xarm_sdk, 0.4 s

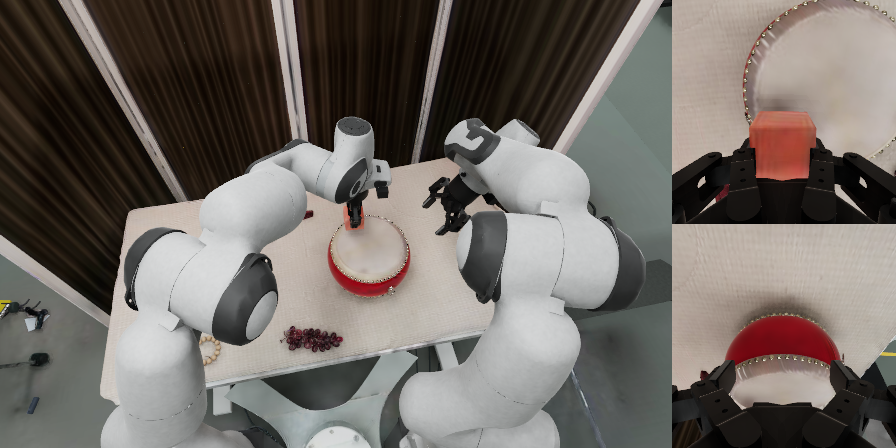R 512 -319 184, -9 52 -85, -99 -17 1, 85. L 541 -107 190, 0 0 -100, -100 0 0, 38. Camera -84 -26 1106, 55 -3 -83, -9 -100 -2
right.set_servo_cartesian([512.5, -318.9, 183.5, 179.6, 31.8, -80.3])
right.set_gripper_position(849)
left.set_servo_cartesian([541.2, -107.4, 189.6, -179.9, -0.3, -90.2])
left.set_gripper_position(380)

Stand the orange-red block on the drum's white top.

right.set_servo_cartesian([512.4, -318.9, 183.4, 179.6, 31.8, -80.3])
right.set_gripper_position(847)
left.set_servo_cartesian([535.4, -132.9, 181.5, -180.2, -0.1, -87.0])
left.set_gripper_position(0)
